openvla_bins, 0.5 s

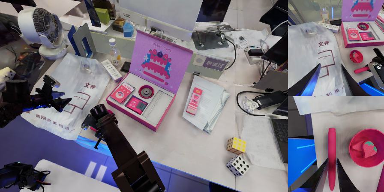R -200 183 742, -33 36 87, 38 -80 47, 18. L -363 3 687, 47 -18 86, 79 52 -33, 47. Camera 756, 0 -52 -85

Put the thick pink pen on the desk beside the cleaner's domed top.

128 130 131 128 128 128 14 128 128 128 128 128 128 138
